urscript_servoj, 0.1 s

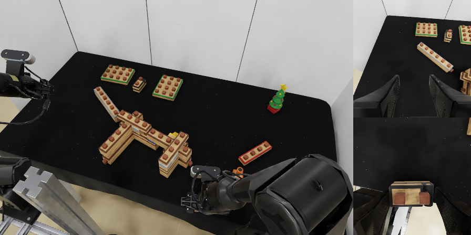R joints 55 86 -11 -53 14 88, 132 -194 28, 26 6 -96, 27 -96 1, 69. L joints 14 46 -33 -7 36 9, 237 356 232, 67 12 -73, 17 -98 -1, 48. Camera -133 -193 736, 60 20 -77, 32 -95 0
servoj([0.9535, 1.5005, -0.1924, -0.9182, 0.2416, 1.5367]) # right
rq_move(79) # right
servoj([0.2487, 0.8077, -0.5676, -0.1210, 0.6253, 0.1646]) # left
rq_move(134) # left

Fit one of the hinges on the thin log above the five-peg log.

servoj([0.9504, 1.5008, -0.1933, -0.9066, 0.2403, 1.5203]) # right
rq_move(182) # right
